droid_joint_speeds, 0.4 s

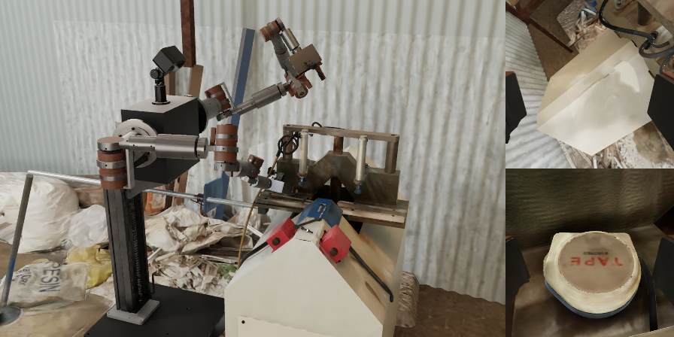R joints 0 91 -19 -81 21 19 79, 420 155 43, 26 87 -42, 96 -28 0, 72. L joints -29 54 -40 -94 -83 129 -25, 470 413 440, 58 -3 -81, -52 -78 -35, 72. Camera 941 -1677 821, -32 88 -34, 94 34 0

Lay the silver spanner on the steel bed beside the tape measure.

[0.03, -0.11, 0.02, -0.17, 0.00, 0.06, 0.00, 0.00, 0.00, 0.00, 0.00, 0.00, 0.00, 0.00, 0.00, 0.00]
